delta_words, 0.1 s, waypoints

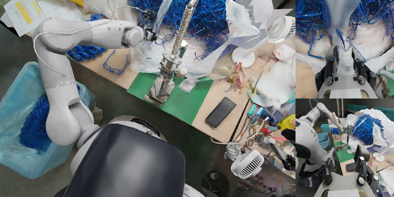R 390 482 -22, -64 8 76, 77 0 64, 59. L 39 825 537, 53 71 47, 79 -22 -57, 39. Camera 921, 0 98 20, 100 0 0

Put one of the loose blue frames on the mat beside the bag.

R left 1 tipaway 0 open 1 L right 10 down 12 away 8 cw 1 close 5
